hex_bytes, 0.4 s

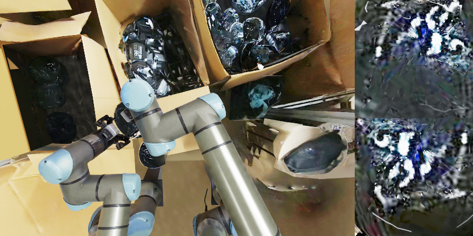R -123 637 -28, -11 99 -12, -62 2 78, 88. L -238 636 -119, 24 95 19, 62 0 -78, 88. Camera 1089, 1 99 -13, 100 -1 0

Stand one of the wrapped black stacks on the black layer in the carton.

8D287A82C8008008000007357837BF800800800000
